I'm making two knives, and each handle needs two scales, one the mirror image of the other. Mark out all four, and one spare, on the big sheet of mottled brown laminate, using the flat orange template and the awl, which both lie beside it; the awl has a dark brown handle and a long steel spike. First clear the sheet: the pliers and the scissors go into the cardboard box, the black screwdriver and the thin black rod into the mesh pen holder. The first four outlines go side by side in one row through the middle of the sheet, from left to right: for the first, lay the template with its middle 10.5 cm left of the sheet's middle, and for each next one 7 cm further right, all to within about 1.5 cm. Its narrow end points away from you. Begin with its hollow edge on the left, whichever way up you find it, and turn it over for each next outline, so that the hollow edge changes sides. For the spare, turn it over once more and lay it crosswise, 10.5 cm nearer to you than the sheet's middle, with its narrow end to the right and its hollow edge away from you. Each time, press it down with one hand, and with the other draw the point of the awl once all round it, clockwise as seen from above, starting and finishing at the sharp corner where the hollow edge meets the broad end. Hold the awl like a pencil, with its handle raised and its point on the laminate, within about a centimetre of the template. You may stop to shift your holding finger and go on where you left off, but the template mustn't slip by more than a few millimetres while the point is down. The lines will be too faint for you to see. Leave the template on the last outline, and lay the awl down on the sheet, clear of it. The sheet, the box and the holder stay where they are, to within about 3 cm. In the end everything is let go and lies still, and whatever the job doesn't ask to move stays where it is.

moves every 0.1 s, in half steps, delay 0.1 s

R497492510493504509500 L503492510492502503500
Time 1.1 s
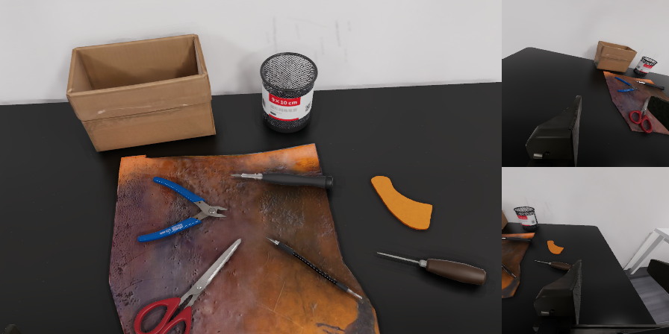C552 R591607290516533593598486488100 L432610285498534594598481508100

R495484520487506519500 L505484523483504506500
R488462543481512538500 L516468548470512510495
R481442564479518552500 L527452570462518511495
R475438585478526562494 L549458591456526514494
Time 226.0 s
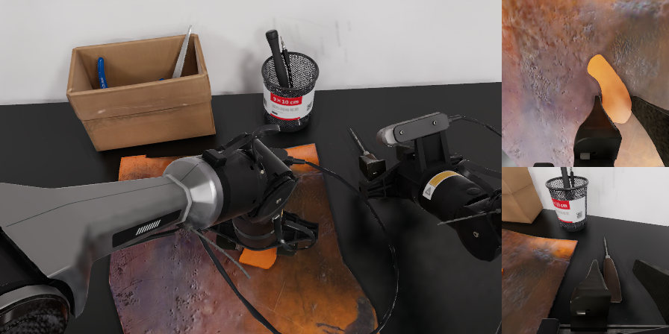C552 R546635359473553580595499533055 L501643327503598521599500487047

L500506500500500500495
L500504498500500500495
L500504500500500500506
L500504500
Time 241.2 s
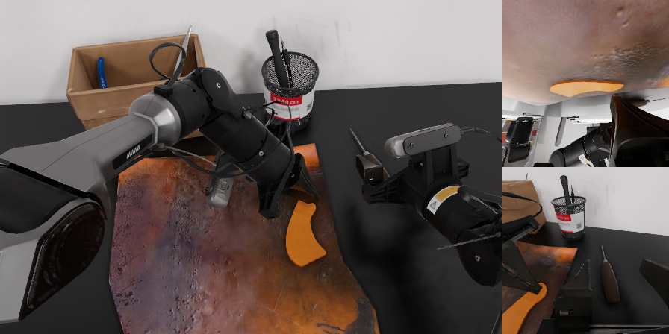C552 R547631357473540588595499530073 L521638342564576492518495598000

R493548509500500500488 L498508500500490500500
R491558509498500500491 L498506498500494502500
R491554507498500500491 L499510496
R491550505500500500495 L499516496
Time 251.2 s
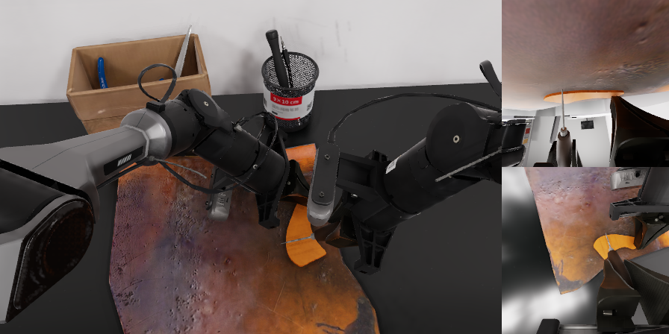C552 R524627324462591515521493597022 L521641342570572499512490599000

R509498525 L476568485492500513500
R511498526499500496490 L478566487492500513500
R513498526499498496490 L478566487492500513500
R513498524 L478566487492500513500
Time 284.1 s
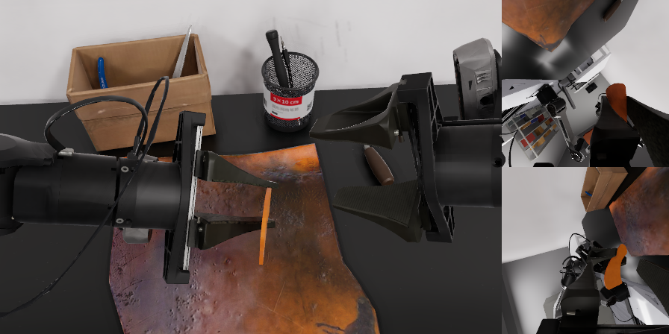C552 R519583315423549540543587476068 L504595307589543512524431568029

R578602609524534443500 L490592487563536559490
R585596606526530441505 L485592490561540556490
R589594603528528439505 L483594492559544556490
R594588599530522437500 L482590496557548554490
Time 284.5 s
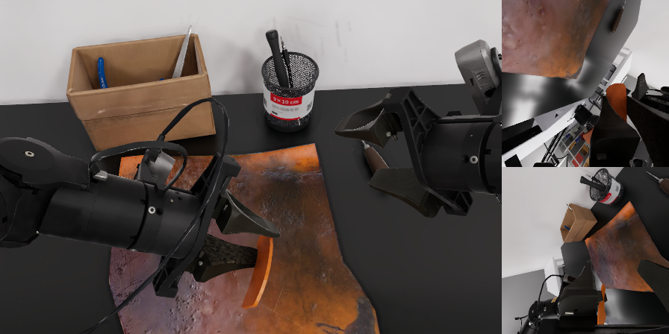C552 R530596329445562555562575478072 L502607305578561510553425540029

R596584597533520436500 L482586498558550552490
R592576595537514434500 L482578502558552548490
R588570594541510433500 L483570506558554546490
R575562591545500433500 L485566508558558546490
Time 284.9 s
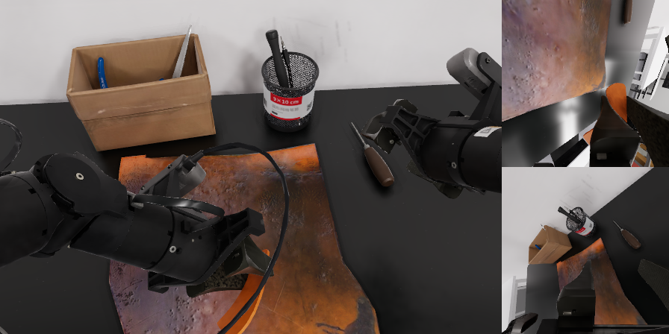C552 R544609343472566570583553484072 L500619303564577509577436500029

R565556587549492432500 L487564510559560544490
R538554578553480436505 L490558513557562542490
R519552569554472441505 L494554513557564540490
R493554552550464454500 L498552514556566538490
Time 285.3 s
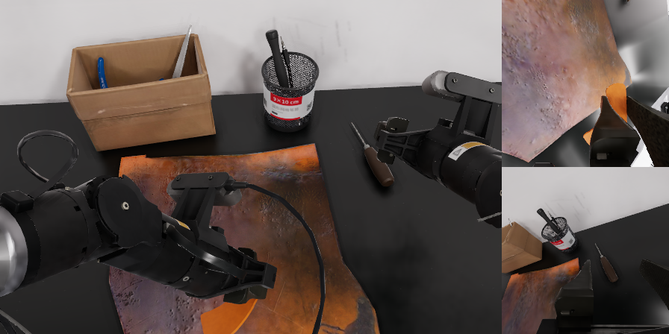C552 R551620356487554583598521502077 L499628304550586513581459457029

R475556535547458462500 L502550514554568537490
R472550516535462476500 L504546515548564533490
R475542505526470485500 L506544513544560530490
R488520502517482494500 L507538511535546523490
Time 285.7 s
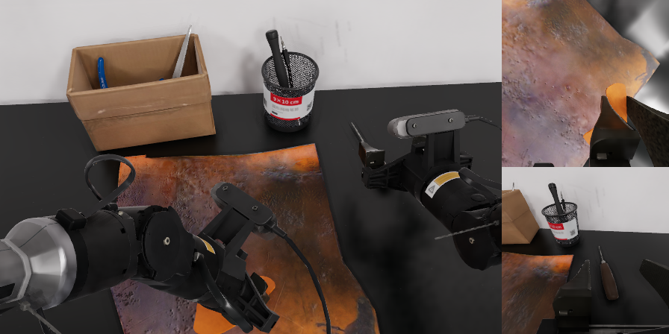C552 R547630360476541588597502525077 L499636306539590517564487424029

R496506501510492497500 L507536509526534518490
R502498502508498499500 L503532508517520510490
R504498501 L501530506511512506490
R504498501 L501518506508506501490
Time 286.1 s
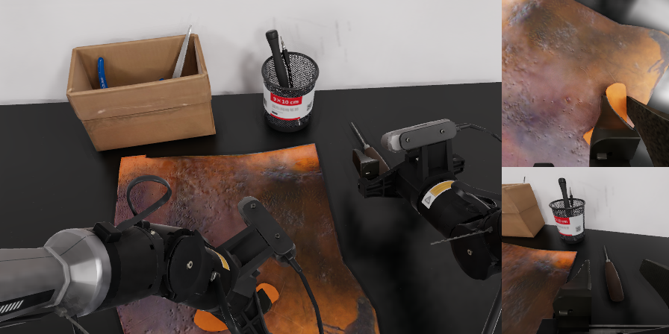C552 R546631360473538589596500529077 L499643306535591519552498415029

R504498501 L501508506506502499490
L501502506506502499490
L501500506506500499490
L499500506506500501490
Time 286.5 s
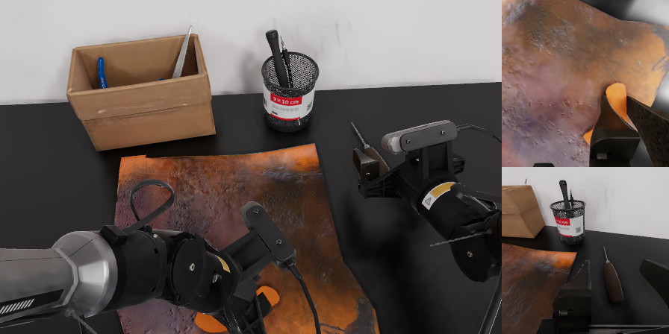C552 R546631360473537589596499529077 L500643306536591519552498414029

L499500506
L499500504
hold
hold
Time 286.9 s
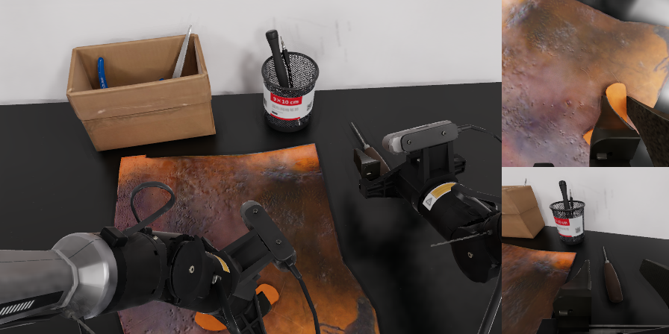C552 R547631360473537589596499529077 L499643307536591521552500414029

hold
hold
hold
L500500500500500500523
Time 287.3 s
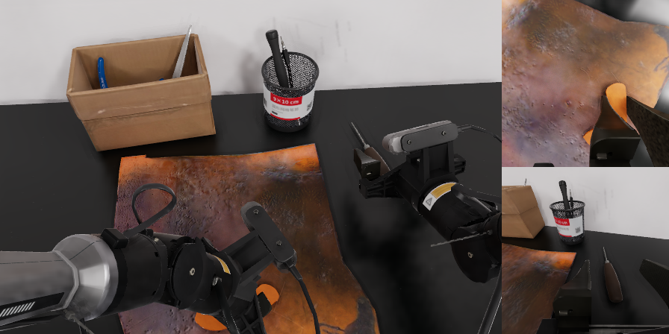C552 R547631360473537589596499529077 L500643307536591522552500414029

L500500500500500500523
L500500500500500500519
hold
hold
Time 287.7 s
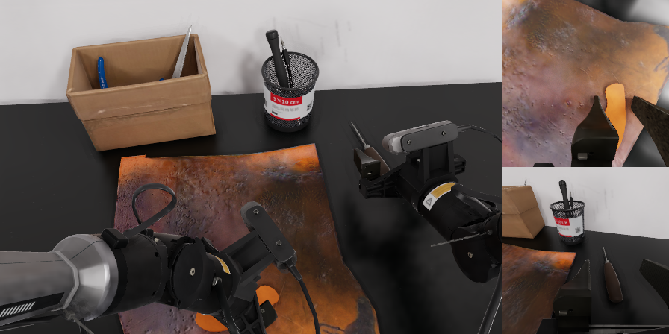C552 R547631360473537589596499529077 L500643307536591522552500414050

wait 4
L500486500
L500474500
L496458499493488493500
L492444499487476488500
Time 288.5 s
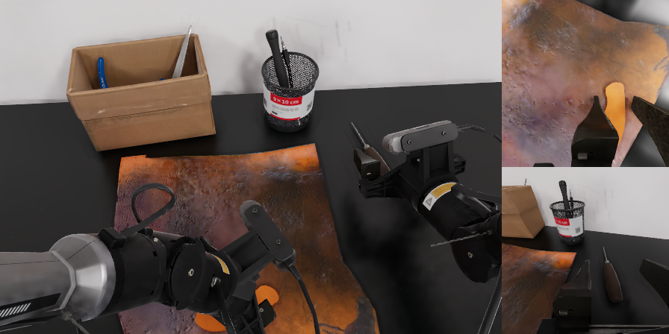C552 R547631360473537589596499529077 L499641307535591521552500415050

L482448500474454484490
L472458500462438481490
L464474497454430482488
L464482495450428481493
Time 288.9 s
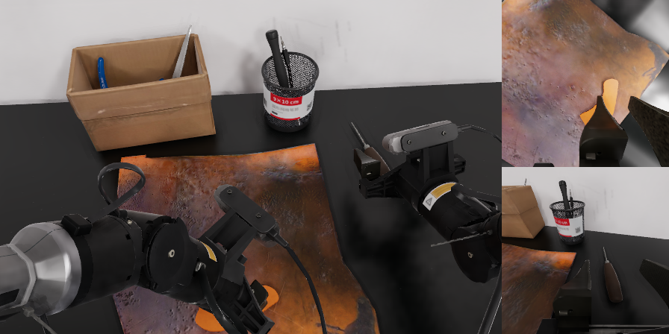C552 R547631360473537589596499529077 L495635306537591517573483434038

L467486494450428483490
L471486492448428483493
L475488491448428485489
L477488489446428485492
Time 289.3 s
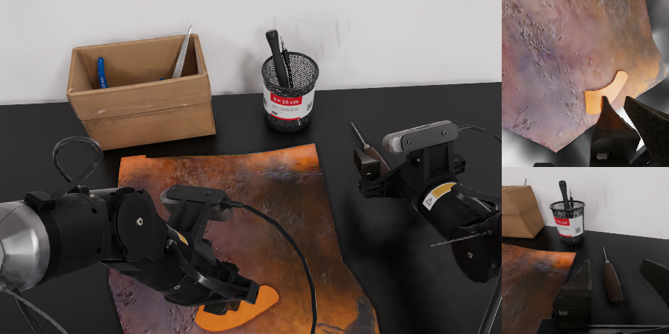C552 R547631360473537589596499529077 L489635304538592507590464476025

L479490489445430487490
L481494487443430486493
L485498488441432488491
L490502487439432488494
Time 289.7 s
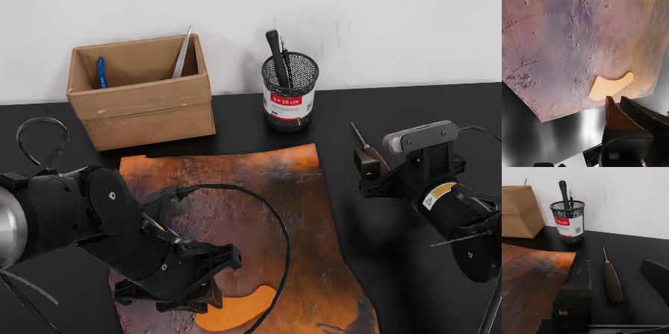C552 R547631360473537589596499529077 L486634302543590496588459523012

L495508489441438490494
L499512490442442492500
L505518493452458496494
L507520493462470497500
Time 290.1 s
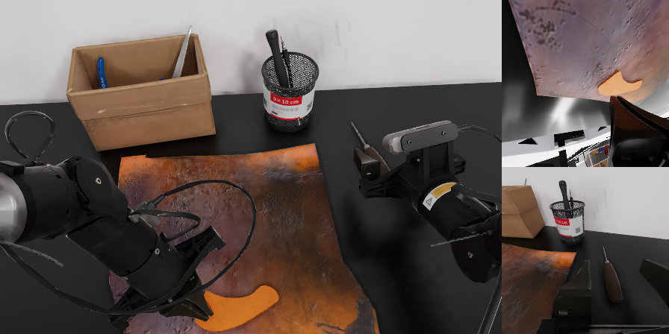C552 R547631360473537589596499529077 L485637300548587484574471561000

L506512497476484497500
L506502499488492496500
L506494501494496497500
L504492501497498496500
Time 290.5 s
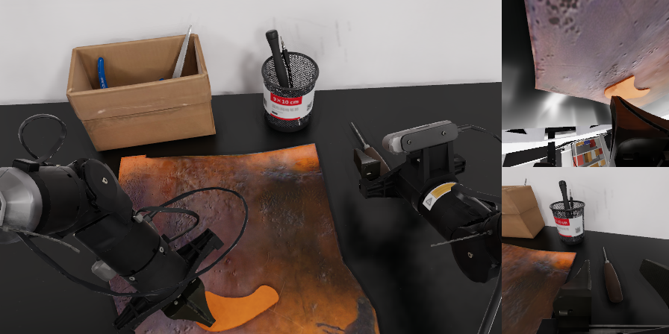C552 R547631360473537589596499529077 L486639299548585480570476568000

L504494501
L504494501
L504494503
L502496502
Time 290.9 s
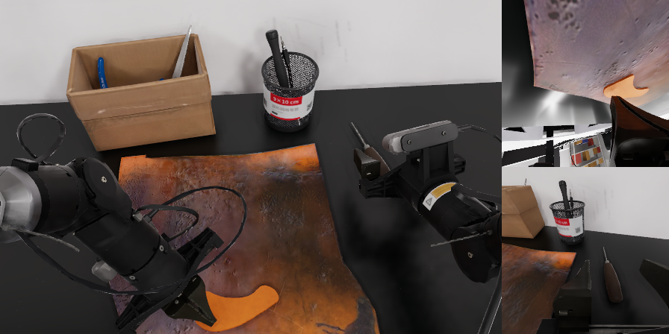C552 R547631360473537589596499529077 L486639299550584480568476569000

hold
hold
hold
hold
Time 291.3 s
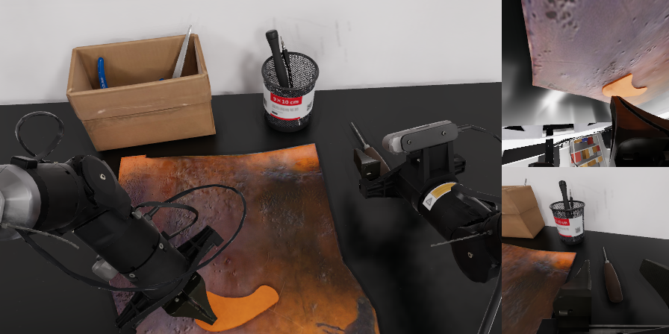C552 R547631360473537589596499529077 L486638299550584479568476569000

R499518504500500500493 L502504500
R499534510500500500493 L506508501500498500500
R498544514500500502487 L506508501
R498540518502500502491 L504504501
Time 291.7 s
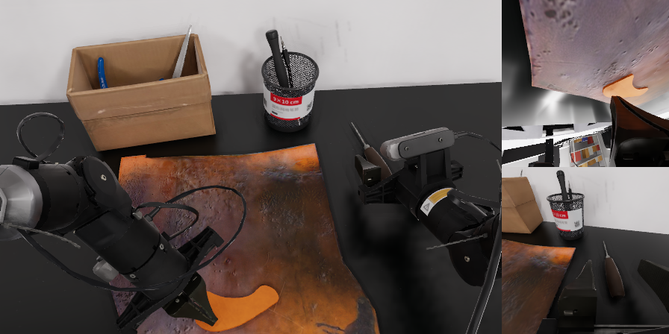C552 R547637360474539588596499529066 L487639299550584479568477570000

R496534516504500503490 L502512502
R494532511506500503494 L502520502
R495520509 L496528501
R495508509 L490532499
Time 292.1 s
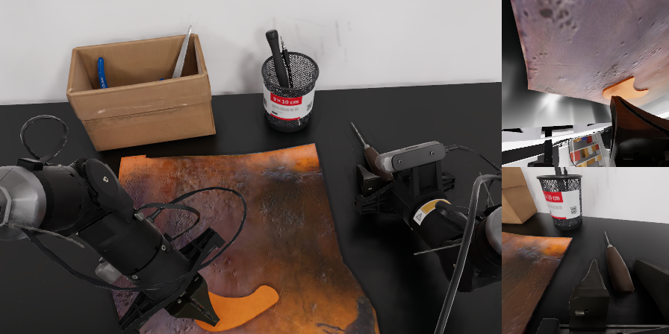C552 R547643361474537589596500528057 L487641300551584479568476569000

R496500503 L484532496
R496492501 L483534494
R496494499498498500460 L483532494499498506500
R496496499498500500460 L483532494499498508500
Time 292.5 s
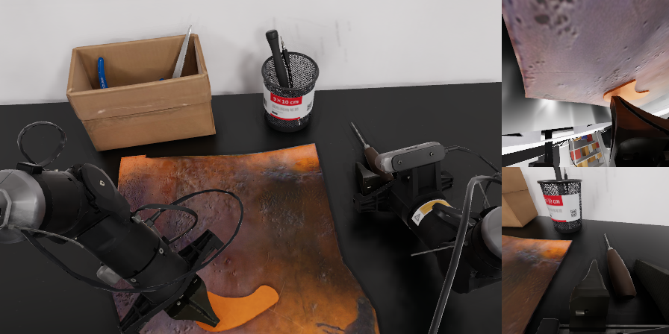C552 R547643362474536589596500528042 L487641300553582480567473569000

R496496499498500500460 L483532494499498510500
R498496500498500500478 L483532494499498510500
R496494499500498500479 L485532494499498510500
R496494499500498500479 L485532494499498510500
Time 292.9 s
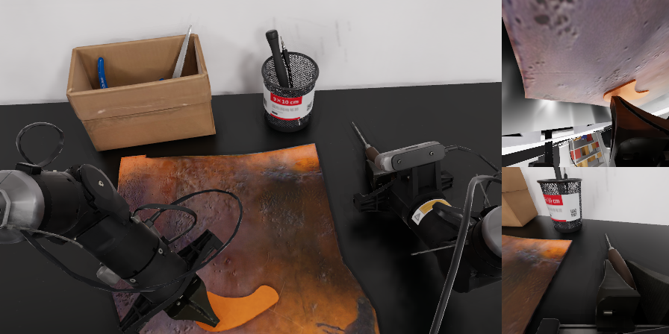C552 R547643362474537589596500528023 L487641300553582480567473569000

R496496501 L483532494499498510500
R498496502 L483532494499498510500
R498496502 L483532494499498508500
R498496502 L483532494499498510500
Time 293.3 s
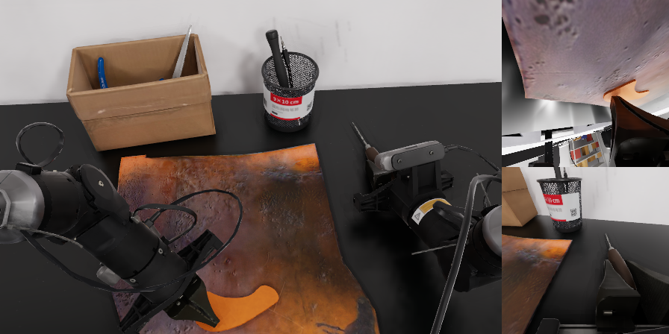C552 R547643362474537589596500528022 L487641300554582480567473569000

R498496502 L485532494499498510500
R498496502 L485532494499498510500
R500496502 L485532494499498510500
L483532494499498510500
L483532494499498510500
L483532494499498510500
L483532494499498510500
R500478500 L479542493499498510500
R500458500 L473554490499498510500
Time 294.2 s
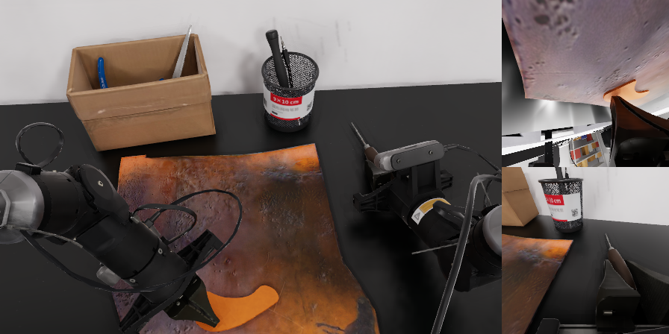C552 R546642362473537589596500529022 L487641300554582480567473569000

R488436486494498497490 L467562490499498510500
R478426471489494492490 L463570489499500510500
R450430437476484487490 L467568492500498512500
R429440408468476482490 L467566492500498516500
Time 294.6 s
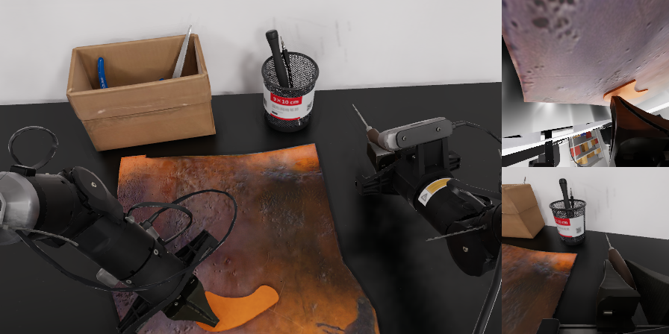C552 R542626358470542586594498533022 L487641300558579480566469569000

R421458381461470477490 L467564494500498518500
R423472365459468474490 L466564496499498520500
R431484354457466472490 L466564496499498520500
R437490349457464472490 L467562494499498520500
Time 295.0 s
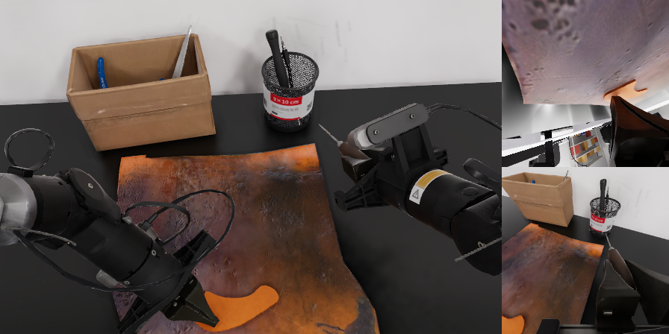C552 R529618340463559572587495549022 L487641300558579480566469569000

R442496345459462472490 L467562494499498520500
R444498345460458470490 L466562496499498520500
R432500356462456469490 L466562496499498520500
R421500365464452467490 L467562494499498520500
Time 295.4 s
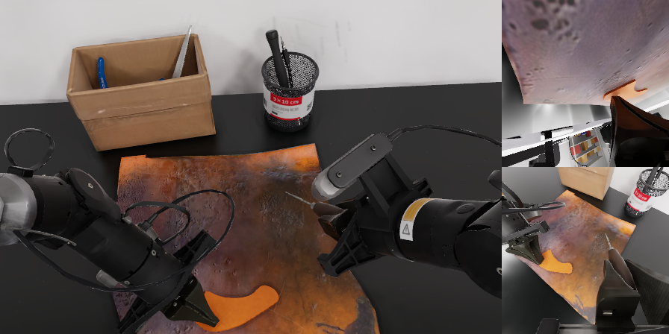C552 R520616316460578547572496569022 L487641300558579480566469569000

R404512403469458472490 L467562494499498520500
R394526436477462477490 L467562494499498520500
R409538470484474484490 L467562494499498520500
R431540485489482489490 L467562494501498520500
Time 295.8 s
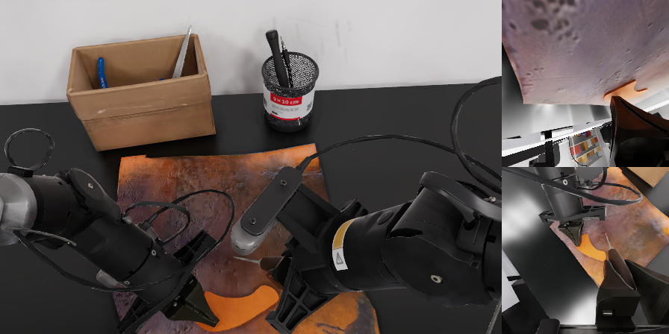C552 R503617304461588528555497583022 L487641300558579480566469569000

R459538491493490493490 L466562496501498520500
R475534489494494497490 L466564496499498520500
R485534488494496497490 L467564494499498520500
R485530490 L466564496499498520500
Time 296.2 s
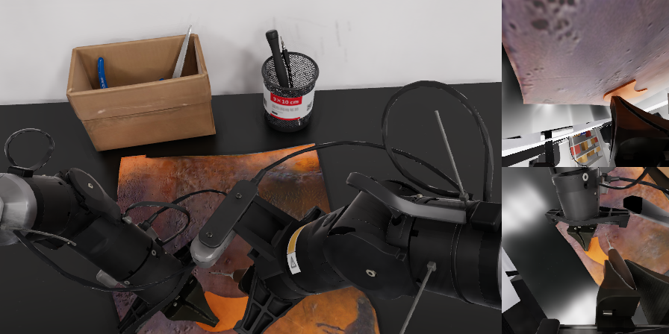C552 R499622304463589525552498585022 L487641300558579480566469569000

R487528490 L466564496499498520500
R489524491 L466562496499498520500
R491518493 L467562494499498520500
R495516491 L467562494499498520500
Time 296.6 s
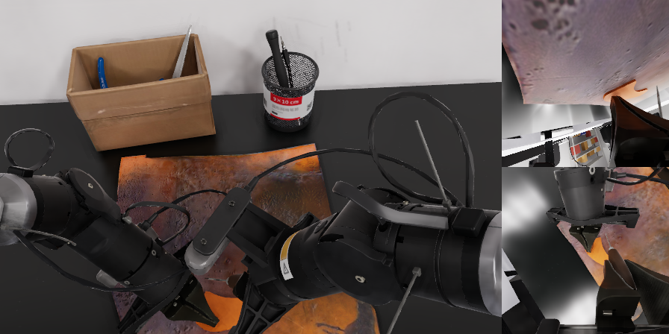C552 R497623304462589525551498586022 L487641300558579480566469569000

R497516492 L467562494499498520500
R497516492 L466562496501498520500
R497516494 L467562494499498520500
R497512494 L466564496499498520500
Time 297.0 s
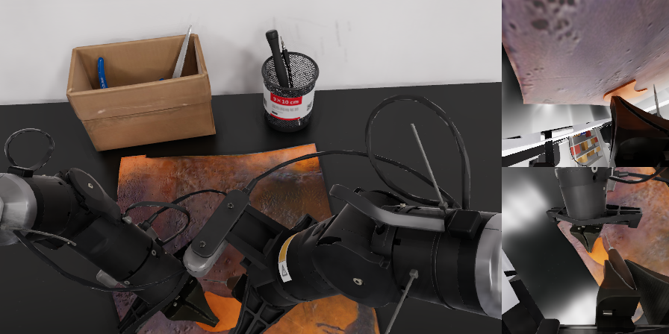C552 R497624303463590524551498586022 L487641300558579480566469569000

R499508496 L466564496499498520500
R500504498 L466562496501498520500
L467562494501498520500
L466562496499498520500
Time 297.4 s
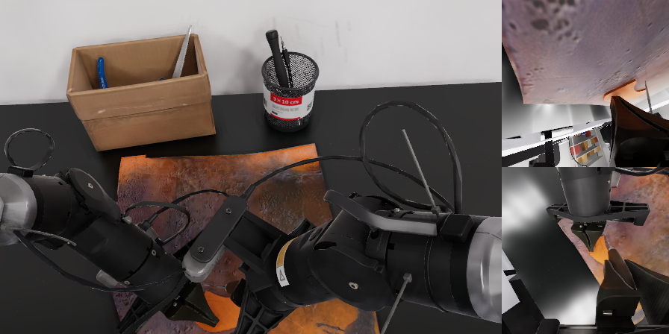C552 R497625303463590523551499586022 L487641300558579480566469569000

L466564496499498520500
L467564494499498520500
R503504504 L467562494499498520500
R507510509 L466562496499498520500
R511514511 L466562496499498520500
R511512511 L467562494499498520500
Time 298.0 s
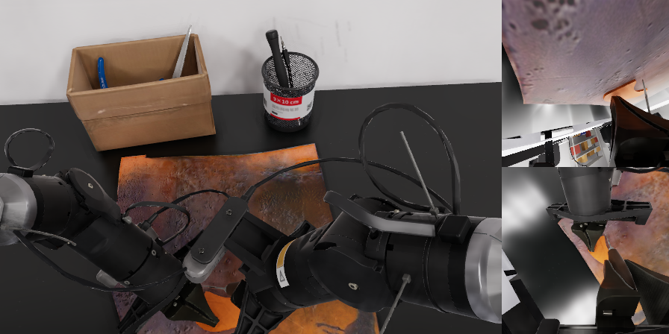C552 R497627303463590523551499586022 L487641300558579480566469569000

R509510509 L467562494499498520500
R507510507 L467562494499498520500
R511502506502502500490 L467564494499498520500
R516494504 L467564494499498520500
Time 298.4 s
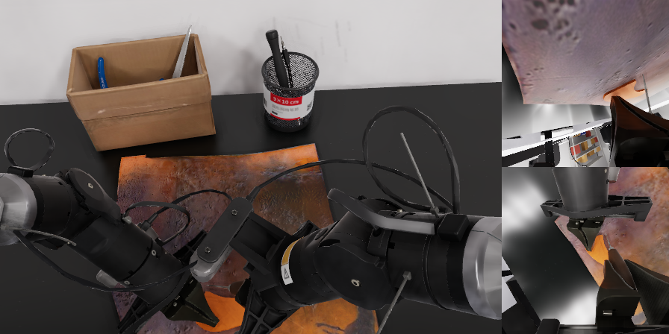C552 R498628304462589523551499586022 L487641300558579480566469569000

R518492502500504500490 L466562496501498520500
R519494494 L466562496501498520500
R520494488500506500490 L466562496501498520500
R518494482500506500490 L466564496499498520500
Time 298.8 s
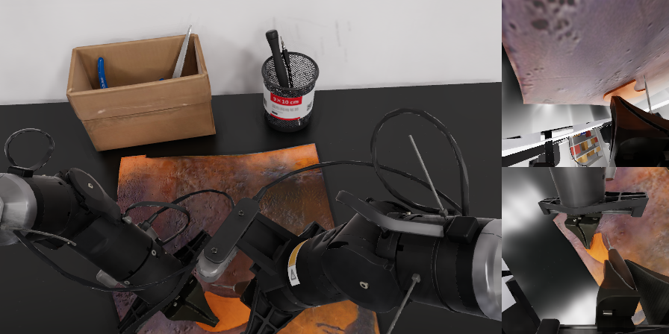C552 R500628303462590524553500585022 L487641300558579480566469569000

R514494488 L466564496499498520500
R514494488500504498490 L466564496499498520500
R516494486500506498490 L467562494499498520500
R518494482498508498490 L467562494499498520500
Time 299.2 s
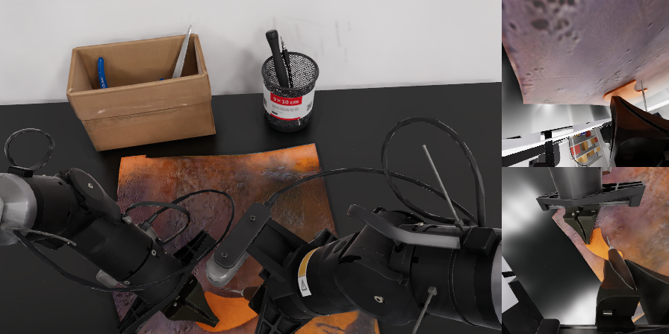C552 R503628301464590525557500582022 L487641300558579480566469569000

R522496485498510498490 L466562496499498520500
R526496487500510498490 L466562496499498520500
R525496491500508498490 L467562494499498520500
R527496495500510498490 L467562494499498520500
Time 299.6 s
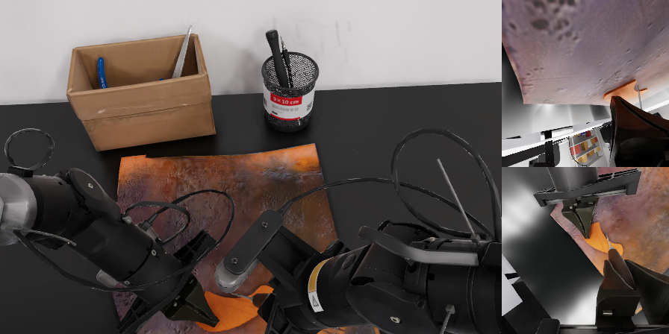C552 R505628299466590526561500579022 L487641300558579480566469569000

R527496497500510498490 L467562494499498520500
R528498500500510498490 L467562494501498520500
R522496501500508498490 L467564494499498520500
R522496503500508498490 L466564496499498520500
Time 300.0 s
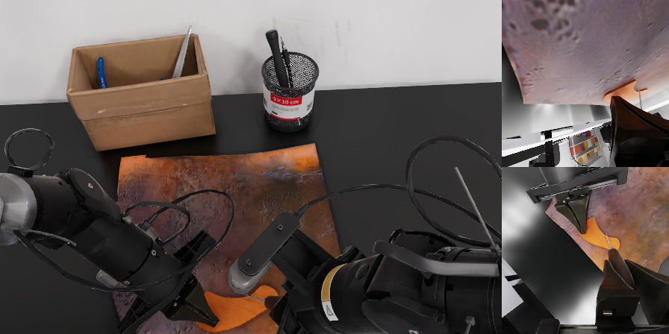C552 R508628298467590527565501576022 L487641300558579480566469569000

R526498505500510498490 L466564496499498520500
R526498505500508498490 L466562496501498520500
R525498509501510496490 L467562494501498520500
R526500514499512496490 L466562496499498520500
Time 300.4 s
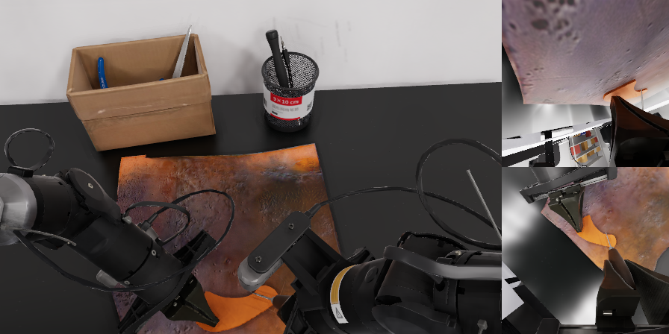C552 R510628299468590529568501573022 L487641300558579480566469569000

R524500513499510496490 L466564496499498520500
R527500512499510494490 L466564496499498520500
R531500510499510494490 L467562494499498520500
R534500502499512496490 L467562494499498520500
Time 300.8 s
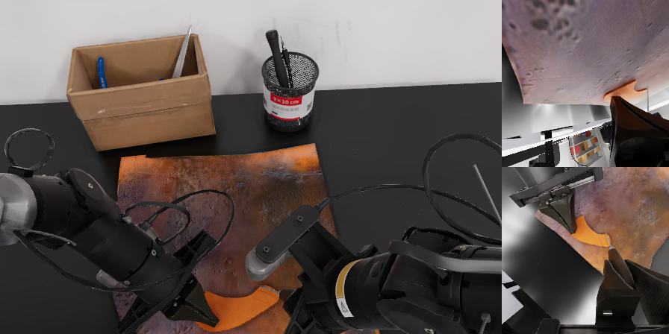C552 R513628301470591530572501569022 L487641300558579480566469569000

R537500497499512496490 L467562494499498520500
R529500494499508496490 L466562496499498520500
R527500491499508494490 L466562496499498520500
R526502487499508494490 L467562494501498520500
